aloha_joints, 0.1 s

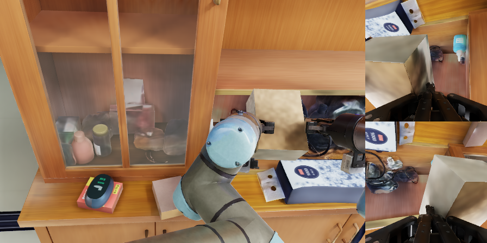R joints 46 -101 124 -155 -40 -31, 572 -385 364, 84 27 -48, -22 96 15, 0. L joints 27 -69 94 -172 -59 -30, 584 -244 357, 78 -40 -47, 36 92 -19, 0. Camera 4 1 816, 78 -10 -62, -8 -100 6
[0.470, -1.210, 1.633, -2.996, -1.037, -0.530, 0.00, 0.805, -1.757, 2.168, -2.709, -0.700, -0.539, 0.00]

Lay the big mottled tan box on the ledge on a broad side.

[0.495, -1.189, 1.654, -2.961, -1.095, -0.590, 0.01, 0.848, -1.708, 2.174, -2.673, -0.757, -0.556, 0.00]
